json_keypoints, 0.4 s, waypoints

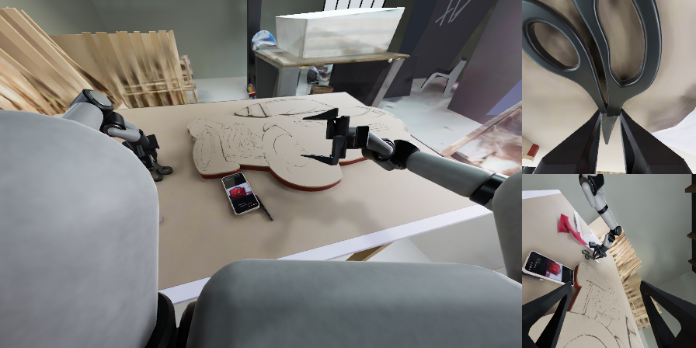R 434 -51 200, 0 100 0, 57 0 82, 89. L 545 488 13, 20 11 -97, -51 86 -1, 23. Base. Camera 67 61 442, 69 1 -72, 2 -100 1
{"right": {"points": [434.0, -171.4, 200.4, 402.6, -51.6, 155.9, 464.4, -51.3, 245.1]}, "left": {"points": [520.9, 475.2, 130.1, 533.6, 507.0, 13.1, 555.8, 469.8, 13.4]}, "base": [0.0, 0.0, 0.000]}

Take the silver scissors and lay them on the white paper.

{"right": {"points": [435.1, -170.5, 201.6, 402.3, -51.5, 154.8, 465.1, -49.5, 245.0]}, "left": {"points": [521.1, 475.8, 126.0, 539.6, 499.0, 9.3, 549.8, 481.8, 9.2]}, "base": [0.0, 0.0, -0.001]}
